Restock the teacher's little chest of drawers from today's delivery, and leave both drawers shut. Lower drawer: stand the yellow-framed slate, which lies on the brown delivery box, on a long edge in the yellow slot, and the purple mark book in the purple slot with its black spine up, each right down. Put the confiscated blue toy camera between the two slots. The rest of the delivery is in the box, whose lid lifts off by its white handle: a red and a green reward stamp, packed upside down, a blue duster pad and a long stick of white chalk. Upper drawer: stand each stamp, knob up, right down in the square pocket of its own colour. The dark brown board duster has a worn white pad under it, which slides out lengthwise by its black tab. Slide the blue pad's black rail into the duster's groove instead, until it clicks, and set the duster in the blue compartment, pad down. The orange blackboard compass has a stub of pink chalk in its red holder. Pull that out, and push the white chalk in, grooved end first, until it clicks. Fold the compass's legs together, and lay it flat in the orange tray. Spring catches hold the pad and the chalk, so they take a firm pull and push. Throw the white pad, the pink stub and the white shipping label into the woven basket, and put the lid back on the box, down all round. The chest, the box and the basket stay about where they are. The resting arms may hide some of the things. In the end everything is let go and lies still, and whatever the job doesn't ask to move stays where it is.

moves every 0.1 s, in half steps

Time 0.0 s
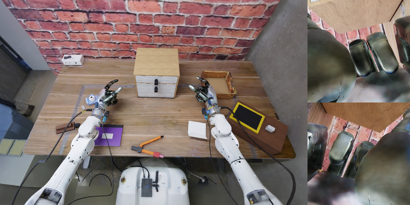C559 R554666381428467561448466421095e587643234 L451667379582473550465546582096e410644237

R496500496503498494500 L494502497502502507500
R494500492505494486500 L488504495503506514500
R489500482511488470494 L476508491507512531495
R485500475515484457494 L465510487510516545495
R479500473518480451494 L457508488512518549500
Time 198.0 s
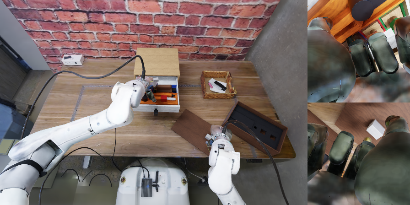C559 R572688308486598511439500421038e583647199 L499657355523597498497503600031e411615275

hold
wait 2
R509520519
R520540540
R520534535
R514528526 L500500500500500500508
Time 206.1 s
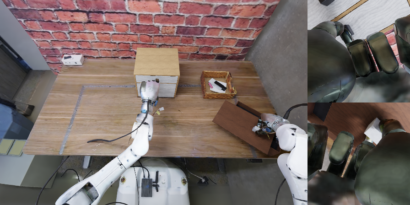C559 R629677317486598510438499421018e605633200 L502662375521568570485431571000e435648243

R520498502 L502502507
R520498502 L502502507
R517496502 L500502508
R517496502e513488501 L499502510
R516496504e513488501 L499502510
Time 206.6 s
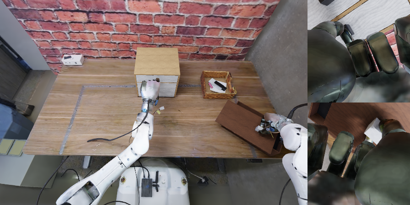C559 R632676317486598510438499421018e606632200 L503662376521568570485431571000e435648244

R513498501 L498502509
R506500500 L497502506
L496502504
L496502504
L496502504
L496502504
L496502504
L496502504
L496502504
L496502504
L496502504
L496502504
L496502504
R529502504 L493496475
R558506510 L493490445
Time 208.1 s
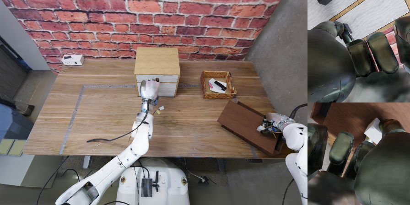C559 R636677318486598510439499421018e608630201 L502661374521568571484431571000e435648242

R550502508 L499494450
R549500509501502501490 L506504446497500500532
R551504512 L500502435497500500532
R551502509 L505504442499502499517
R530504506 L503508449499502499540
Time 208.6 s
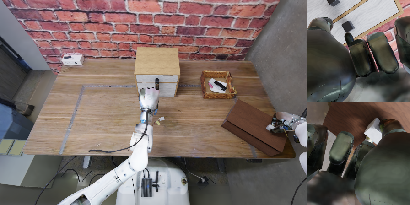C559 R649678320485598511438499422018e610628204 L502659361521568571484431571039e430651234

R516508506 L501506452497500500540
R513510504 L502508453497500500524
R509510502501500501490 L503508462499502499510
R506508503 L501508469
R503504503 L501506482
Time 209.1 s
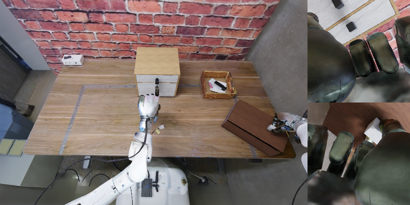C559 R651680320485598511438499422018e610628205 L501659353521568570484431571073e428652228

R500508503 L502506491
R497512503 L503504497
R497518500 L503504497
R497514500 L503504497
R499514499 L503504497
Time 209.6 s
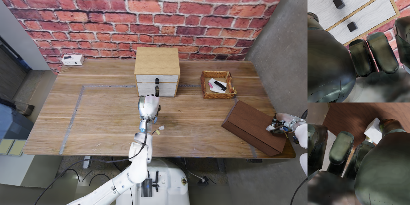C559 R652683321485598512438500422018e610629205 L502660352521568570484431571074e428652228

R499514499 L500504497
R500512497 L500502497
R499508499
R500506497
R500506497
R499506499
R499506499
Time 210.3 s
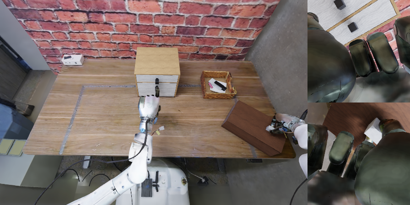C559 R652684321485598512438500422018e609629205 L502660352521568570484432571074e428652228

R499506499
hold
hold
R499502499500500500527
R499502499500500500527
R499502499500500500519
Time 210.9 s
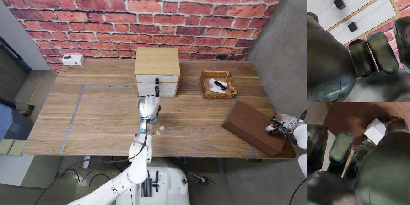C559 R652684321485598512438500422037e609629205 L502660352521568570484432571074e428652228

hold
hold
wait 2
R500484500
R500468500
R501434501500500500507
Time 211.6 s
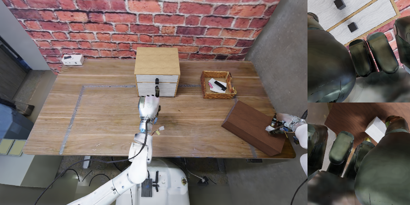C559 R651681320485598511438499422040e610628204 L502660352521568570484432571074e428652228

R503410503500500500507
R506408505501500499525
R504418504503500500523
R502442504503500500518
R503460506501500499510
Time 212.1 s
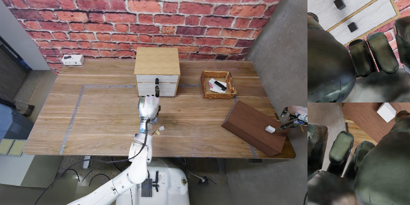C559 R652664320485598511438499422071e613624206 L502660352521568570484432571074e428652228

R500480503
R501490501
R500496500
hold
hold
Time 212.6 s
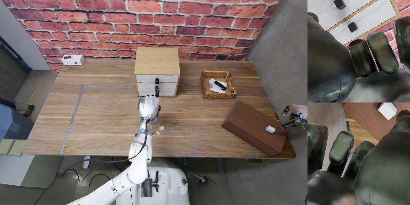C559 R652662320485598511438499422073e614624206 L502660352521568570484432571074e428652228

hold
hold
hold
hold
hold
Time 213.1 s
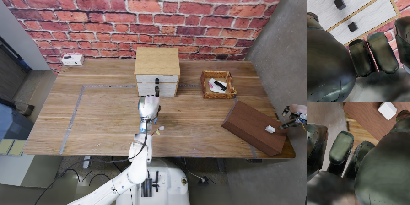C559 R652662320485598511438499422073e614624206 L502660352521568570484432571074e428652228

hold
hold
hold
hold
hold
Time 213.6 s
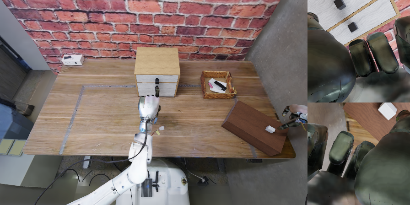C559 R652662320485598511438499422073e614623206 L502660352521568570484432571074e428652228

done
